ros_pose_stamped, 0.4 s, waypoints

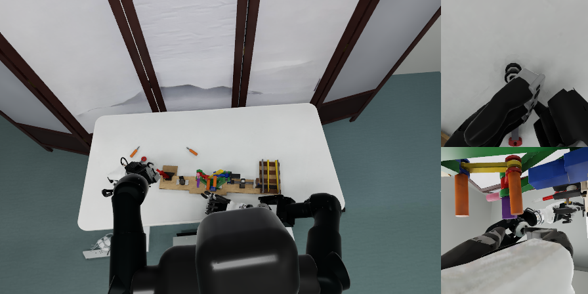R 336 62 97, 58 69 43, 3 51 -86, 24, tips -18 140 185, -14 180 189, -25 143 149, -46 148 144, -68 151 138. L 455 411 9, 19 -12 -97, 54 84 0, 11, tips 45 123 189, 46 177 195, 49 130 149, 69 135 140, 89 138 130. Camera -7 12 1143, 47 -3 -88, -7 -100 0
right_pose: {position: {x: 0.3355, y: 0.0617, z: 0.0974}, orientation: {x: -0.469, y: 0.256, z: -0.165, w: 0.829}}
right_gripper: {position: 0.0235}
right_thumb: {thumb_x: -0.0180, thumb_y: 0.1403, thumb_z: 0.1852}
right_index: {index_x: -0.0136, index_y: 0.1799, index_z: 0.1887}
right_middle: {middle_x: -0.0250, middle_y: 0.1427, middle_z: 0.1494}
right_ring: {ring_x: -0.0464, ring_y: 0.1476, ring_z: 0.1436}
right_little: {little_x: -0.0677, little_y: 0.1508, little_z: 0.1382}
left_pose: {position: {x: 0.4552, y: 0.4113, z: 0.0093}, orientation: {x: 0.282, y: 0.953, z: -0.030, w: 0.108}}
left_gripper: {position: 0.0108}
left_thumb: {thumb_x: 0.0447, thumb_y: 0.1230, thumb_z: 0.1887}
left_index: {index_x: 0.0457, index_y: 0.1766, index_z: 0.1945}
left_middle: {middle_x: 0.0494, middle_y: 0.1304, middle_z: 0.1485}
left_ring: {ring_x: 0.0694, ring_y: 0.1345, ring_z: 0.1403}
left_little: {little_x: 0.0894, little_y: 0.1380, little_z: 0.1295}

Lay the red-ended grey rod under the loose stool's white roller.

right_pose: {position: {x: 0.3354, y: 0.0617, z: 0.0973}, orientation: {x: -0.469, y: 0.256, z: -0.165, w: 0.829}}
right_gripper: {position: 0.0275}
right_thumb: {thumb_x: -0.0180, thumb_y: 0.1411, thumb_z: 0.1848}
right_index: {index_x: -0.0136, index_y: 0.1794, index_z: 0.1887}
right_middle: {middle_x: -0.0250, middle_y: 0.1427, middle_z: 0.1493}
left_pose: {position: {x: 0.4559, y: 0.4104, z: 0.0454}, orientation: {x: 0.282, y: 0.953, z: -0.030, w: 0.108}}
left_gripper: {position: 0.0000}
